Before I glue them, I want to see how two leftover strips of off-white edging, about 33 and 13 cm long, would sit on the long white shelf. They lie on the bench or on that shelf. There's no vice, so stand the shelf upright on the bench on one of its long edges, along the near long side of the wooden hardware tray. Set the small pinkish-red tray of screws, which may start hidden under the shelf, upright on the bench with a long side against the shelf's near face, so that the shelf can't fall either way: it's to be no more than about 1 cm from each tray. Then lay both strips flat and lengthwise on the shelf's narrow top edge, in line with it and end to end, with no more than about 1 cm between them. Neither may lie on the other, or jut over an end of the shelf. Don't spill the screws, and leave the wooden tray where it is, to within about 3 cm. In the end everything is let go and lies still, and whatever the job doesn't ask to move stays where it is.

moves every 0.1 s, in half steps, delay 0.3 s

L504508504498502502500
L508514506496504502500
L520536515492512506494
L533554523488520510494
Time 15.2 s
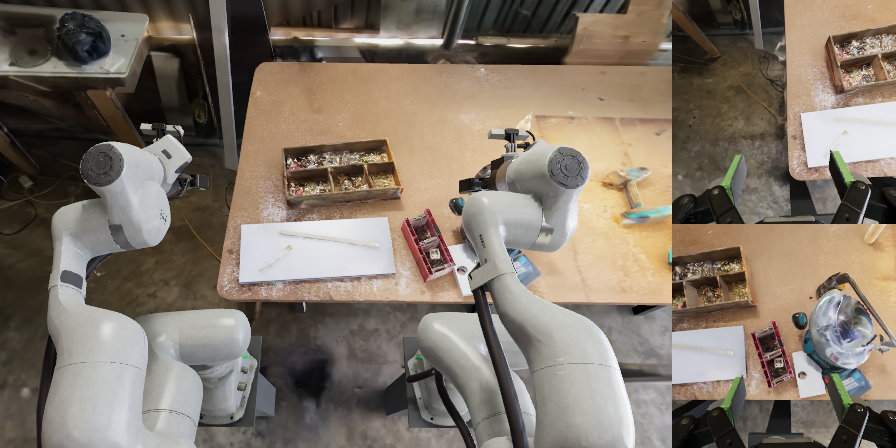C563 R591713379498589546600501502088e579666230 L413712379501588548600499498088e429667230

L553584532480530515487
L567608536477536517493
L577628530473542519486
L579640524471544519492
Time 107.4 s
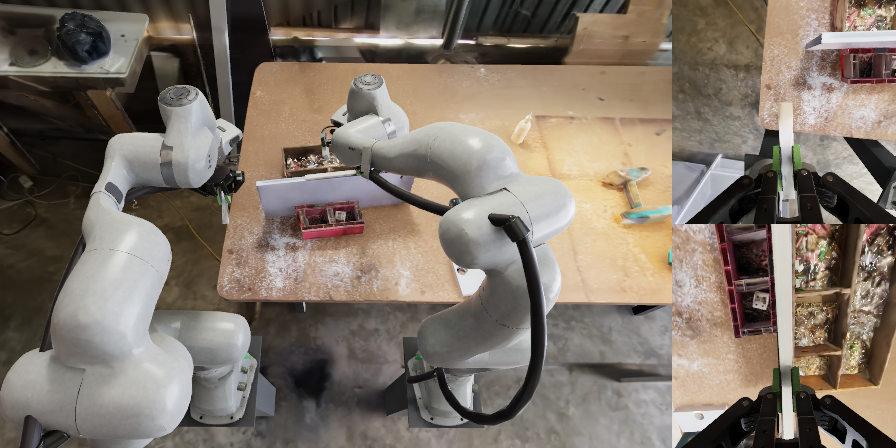C563 R521758421500600500486500599013e570646321 L434726377500600500599500515013e427647258

R500490500 L518512515500524500490
R500482500 L531518525500534500490
R502456498 L547530541498550500490
R506434498 L560540552498562500490
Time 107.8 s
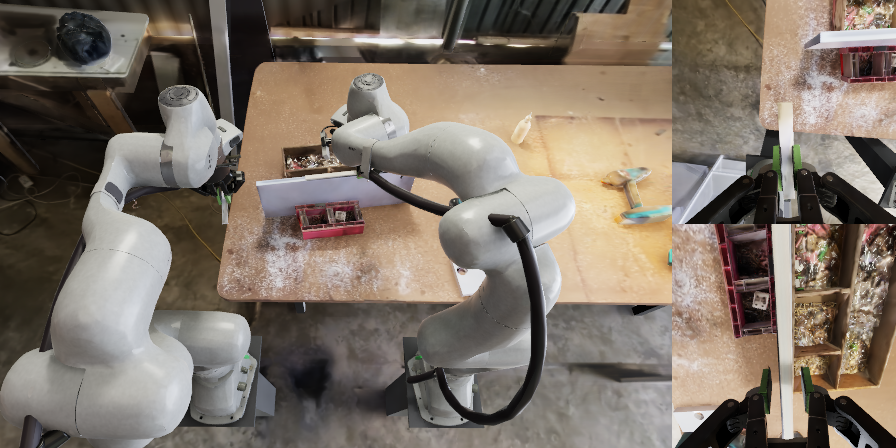C563 R521757421500600501486499599035e570646321 L434726377500600500599500512013e426646258

R536418493 L568548564498570502490
R566414492 L572550572498576502490
R596424489 L572546576498578502490
R614438485 L570544576496578502490
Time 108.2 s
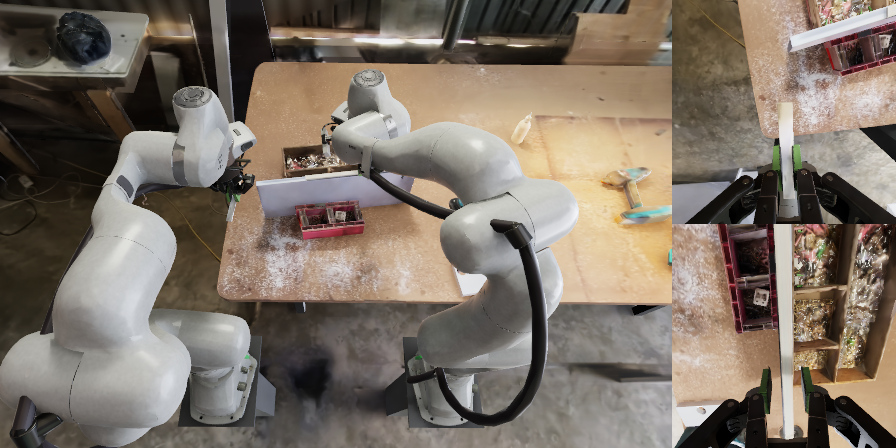C563 R523751421502600502487498599035e571645317 L442731382501600501598499481013e425644265

R609454481496498504500 L564540572496578502490
R599466477496496504500 L558536568498578502490
R575474478496496504500 L554534564498578502490
R559480480496496504500 L550532561500578500490
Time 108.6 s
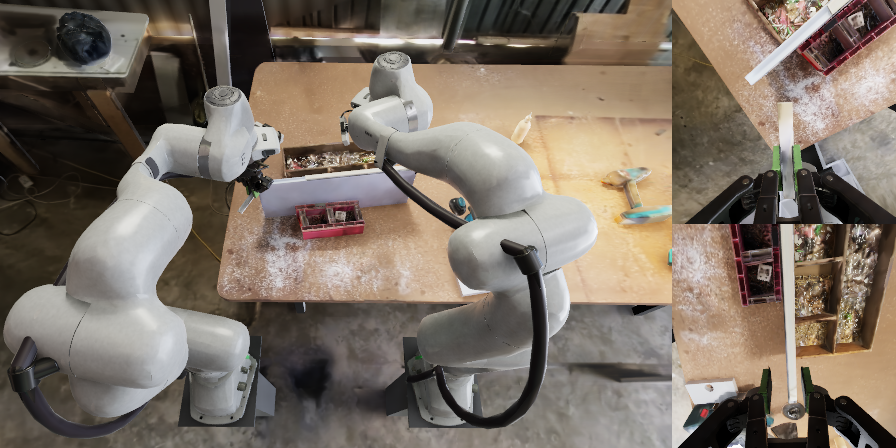C563 R539739420502600502488498599035e572642309 L452739391501600501582500443013e425641278

R537486483498496504500 L546530557500574500490
R524490487498494504500 L544530555500570502490
R510496490496494504500 L538530551500562502490
R502498492496494506500 L534530549500556502490
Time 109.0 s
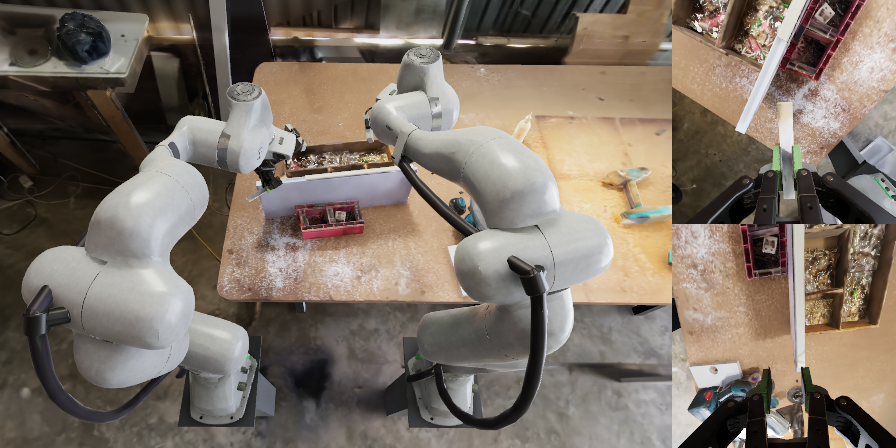C563 R551735418503600502489499599035e574641303 L460744399501600501553500415013e426640289

R498500496496496506500 L525532547500546502490
R498500496496496506500 L521534545500538502490
R498500496498496504500 L515530540500524502490
R498500496498496504500 L511526534500514502490
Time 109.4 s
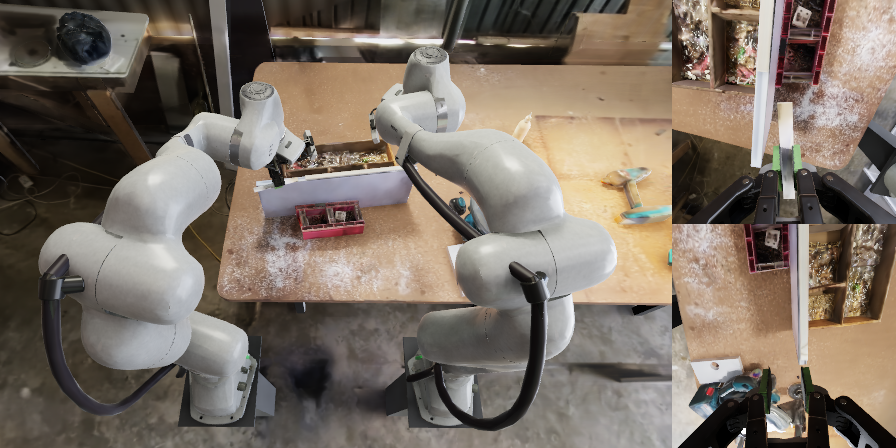C563 R552735417503600502488499599035e574641302 L464748404501600501527500404013e428640297

R498500498498496504500 L507514524500508502490
L507506518
L504500514
L504498512
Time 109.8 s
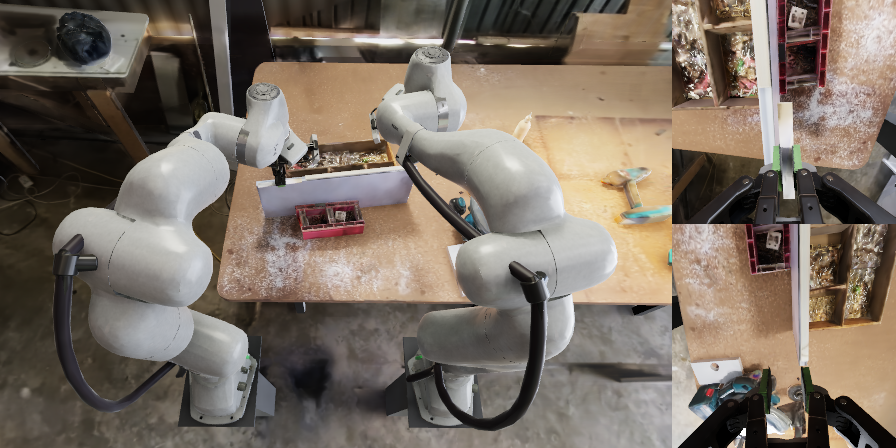C563 R552735417501600501487499599035e574641302 L465754408501600500515500401013e430641303

L504498510
L504498510
L504498510
L504500508
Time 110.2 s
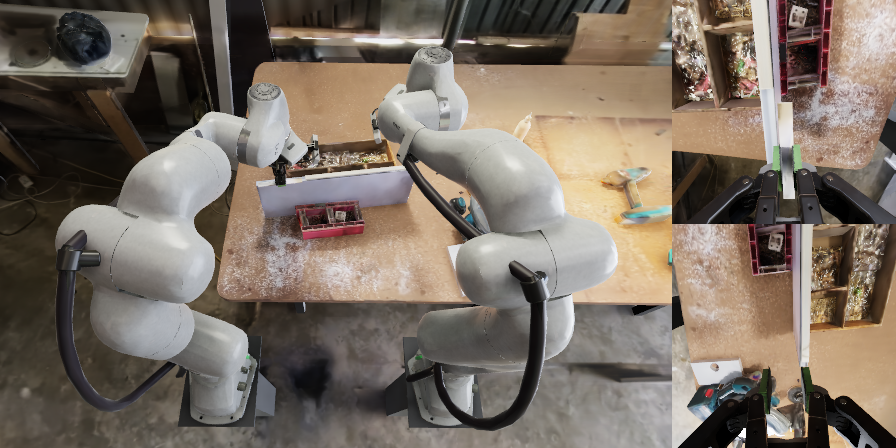C563 R552735417500600501486500599035e574641302 L465754409501600500514500401013e431641304

L502502504
hold
hold
hold
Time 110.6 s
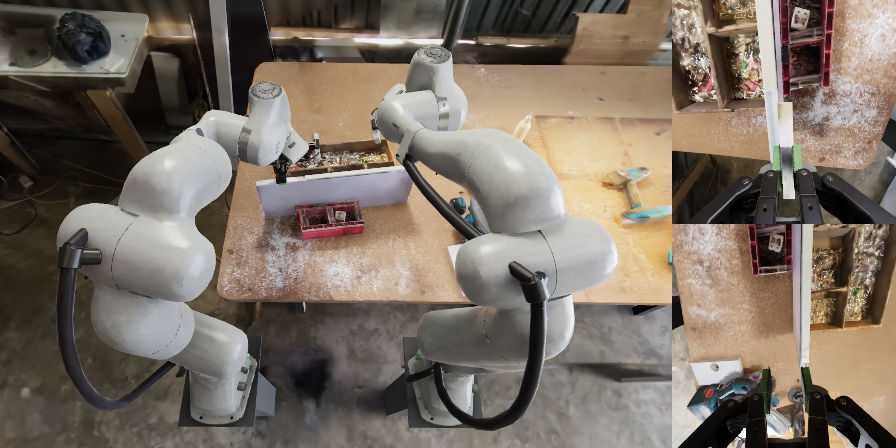C563 R552735417500600501486499599035e574641302 L466753410501600501513501401013e431641304

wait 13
L500502504
L500506510
L500512514
L501516518
L501520522
L503524526
L503524524
L503526524
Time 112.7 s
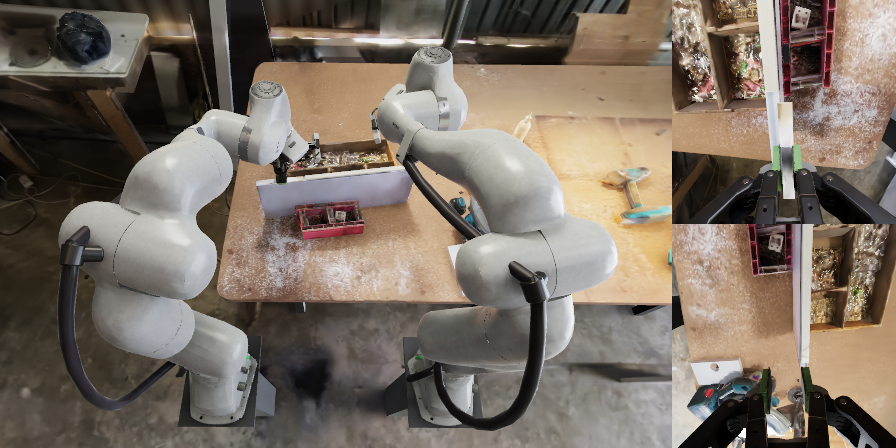C563 R552735417500600501486499599035e574641302 L466754410500600500513500401013e431641306

L503526522
L503522518
L503518518
L502514516
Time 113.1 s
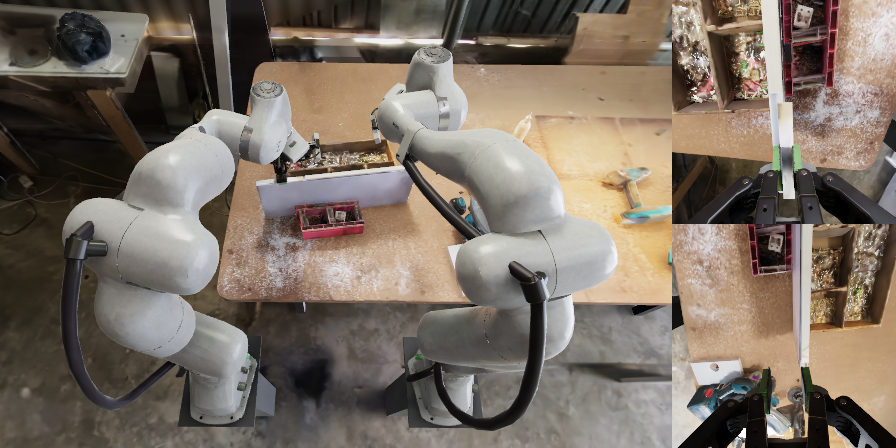C563 R552735417500600501486499599035e574641302 L466756411500600500514500401013e432642307

L502514516
L502514516
L502514516
L502512514
L500508510
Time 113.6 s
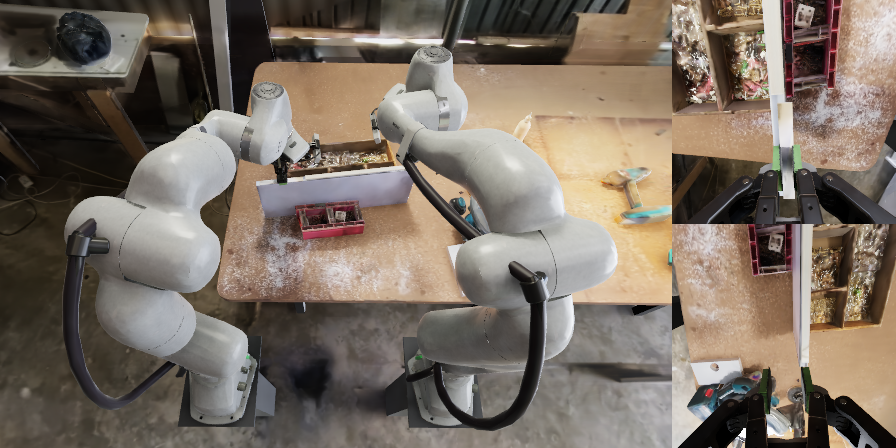C563 R552735417500600501486499599035e574641302 L466757412500600500514500401013e432642308

L500504506
hold
hold
L498496498
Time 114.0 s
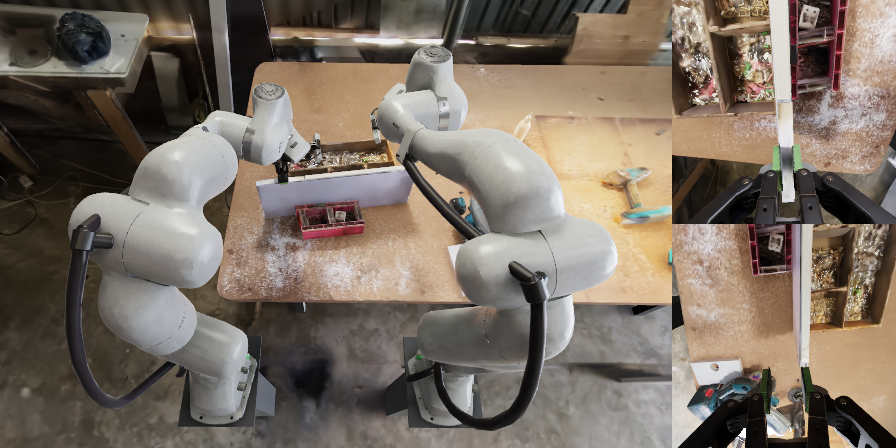C563 R552735417500600501486499599035e574641302 L467758413500600500514500401013e433642310

L498498498
L498498496
L500498496
L500498496
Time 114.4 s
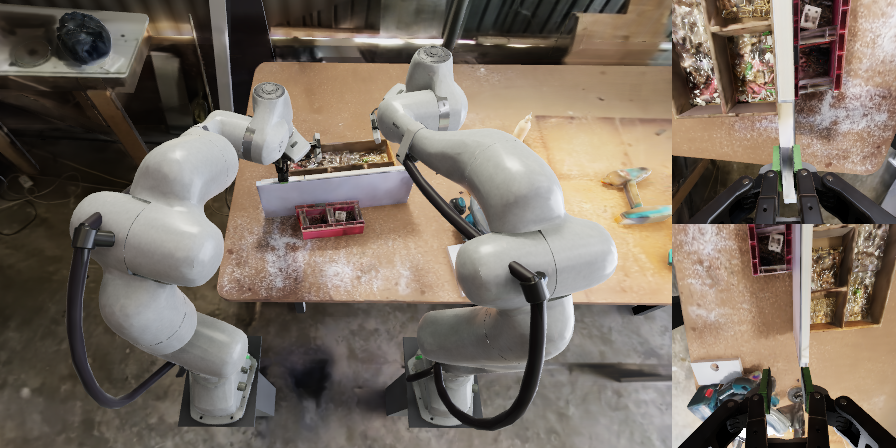C563 R552735417500600501486499599035e574641302 L466758414500600500514500401013e433642310

L500498496
L500498496
L500498496
L500498496
L500498496
L500498496
L500498496
L500498496
L500498496
L500498494
L500498494
L500500492500498500521
L500500492500498500521
L500500494500498500521
L500500496500498500513
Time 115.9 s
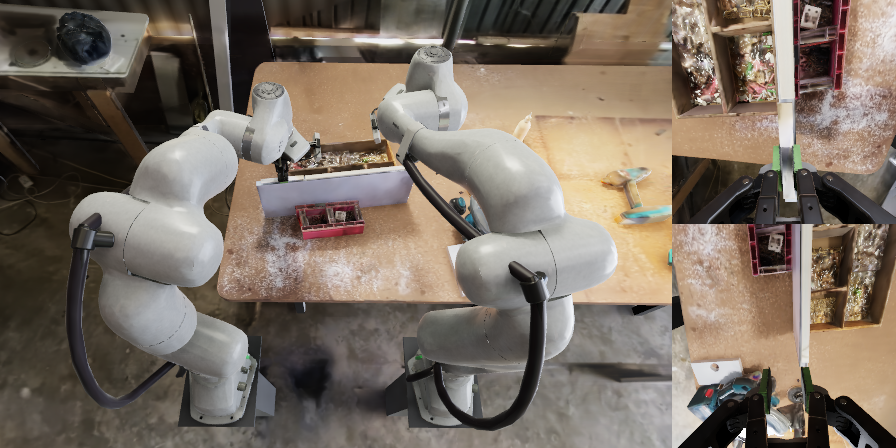C563 R552735417500600501486499599035e574641302 L466758414500600501513501401013e433642310

L500488496
L500478498
L498444494
L494416492
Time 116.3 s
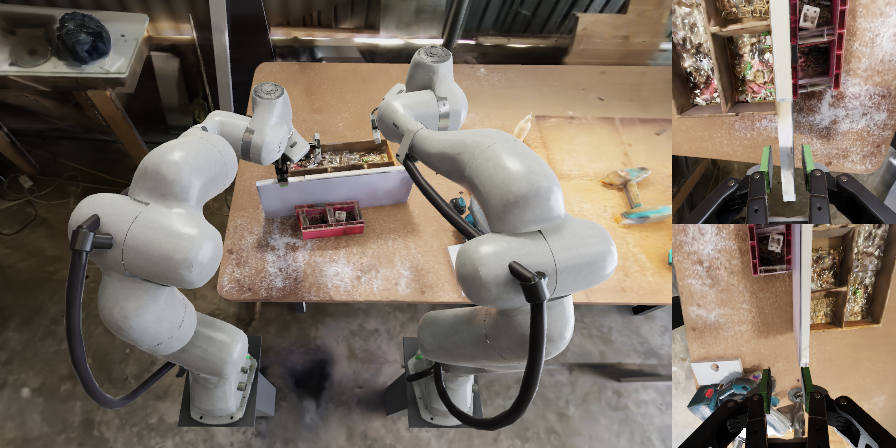C563 R552735417500600501486499599035e574641302 L466758413500600501513501401034e432642309

L486386486
L477370483
L482402489
L488444494
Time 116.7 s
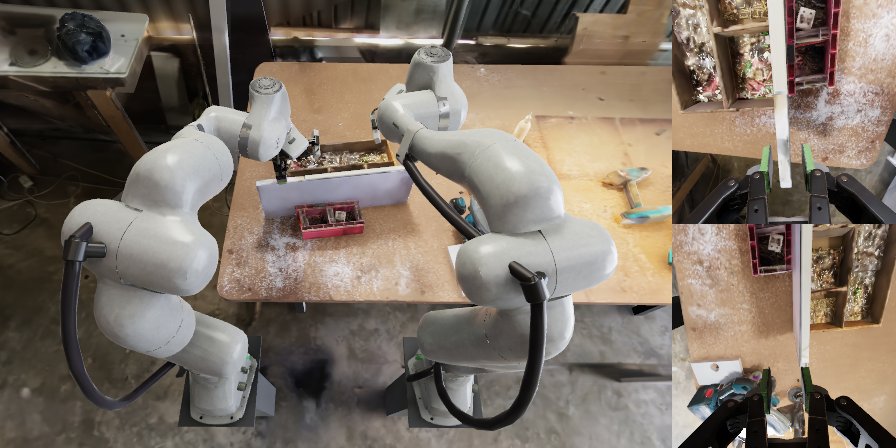C563 R552735417500600501486499599035e574641302 L465749412500600501514501401034e431641304

L496482502
L500502508
L502510510
L502510510
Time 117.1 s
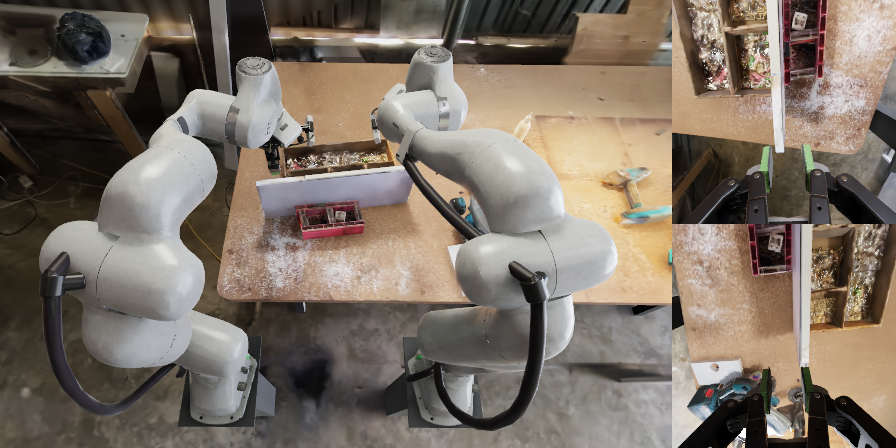C563 R552735417500600501486499599035e574641302 L463735409501600502515502401034e428640297

L502508510
L502506510
L502500512
L502496510
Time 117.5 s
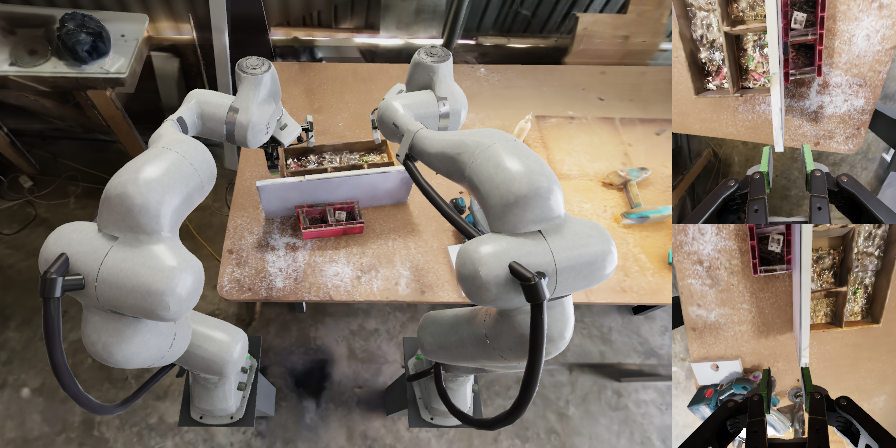C563 R552735417500600501486499599035e574641302 L463737409501600501514501401034e428640297

L500496508
L500496502
hold
hold
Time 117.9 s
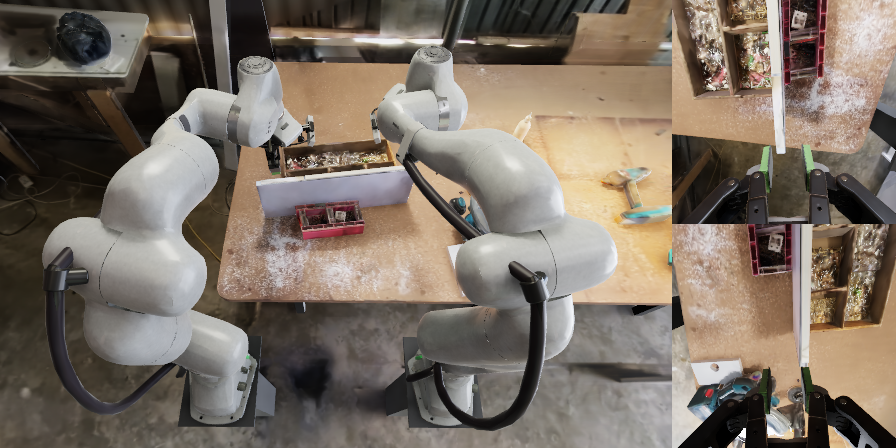C563 R552735417500600501486499599035e574641302 L463737410500600501514501401034e429640298

hold
hold
hold
hold
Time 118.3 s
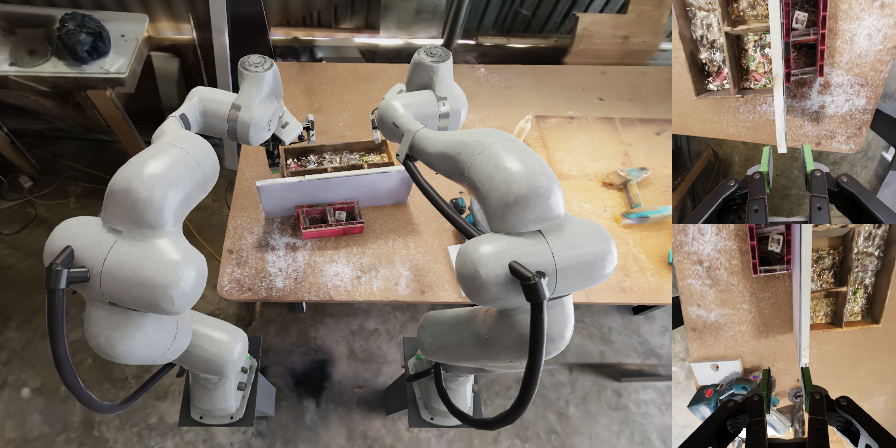C563 R552735417500600501486499599035e574641302 L463737410500600501514501401034e429640299

hold
hold
hold
hold
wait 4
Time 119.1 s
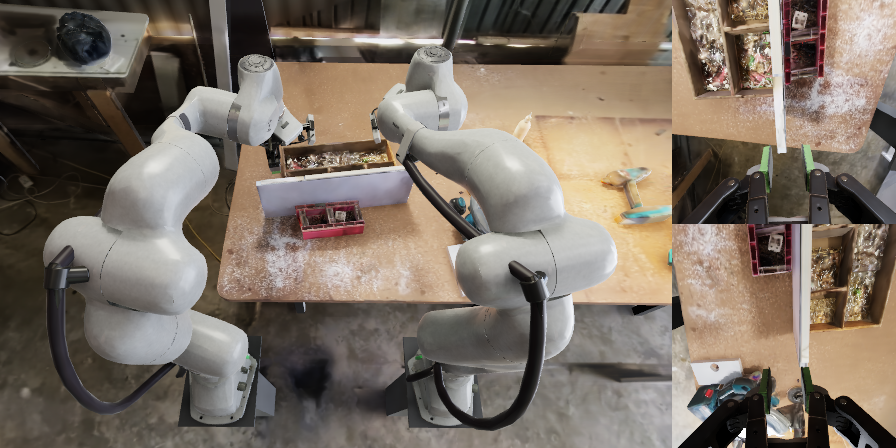C563 R552735417500600501486499599035e574641302 L463737410500600501514501401034e429640299

done
